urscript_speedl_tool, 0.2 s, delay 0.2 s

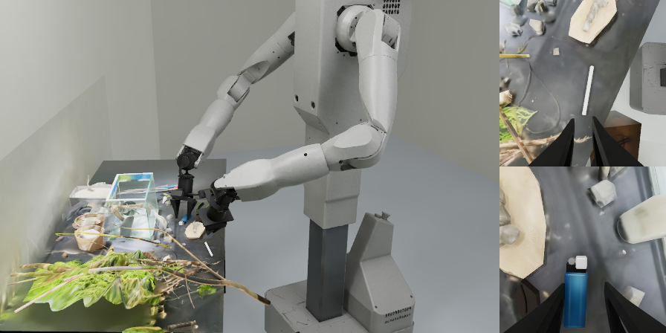R -256 865 1819, -9 94 -34, -98 -2 21, 42. L -129 792 1553, -23 86 45, 89 0 46, 19. Base. Camera 887, 0 34 94, 100 0 0

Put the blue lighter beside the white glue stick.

speedl(in_tool([-0.003, -0.004, 0.000, 0.00, 0.00, 0.00]), a=5) # right
rq_move(131) # right
speedl(in_tool([0.000, 0.000, 0.000, 0.00, 0.00, 0.00]), a=5) # left
rq_move(198) # left
set_base([0.000, 0.000, 0.00])
